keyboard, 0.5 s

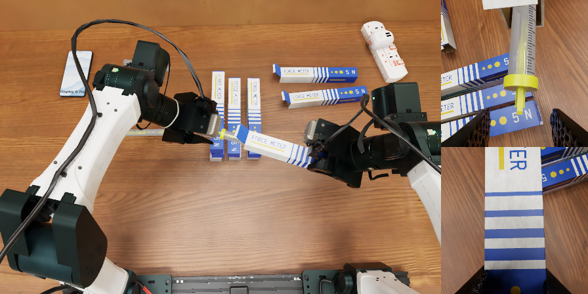R 188 610 186, -49 86 16, 31 0 95, 32. L -32 617 256, 69 72 -4, -25 19 -95, 43. Camera 801, -1 94 34, 100 1 0

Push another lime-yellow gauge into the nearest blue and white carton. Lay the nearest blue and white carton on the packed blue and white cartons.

R> x2 L> a13 f5 w3 k5 e1 l12 x6
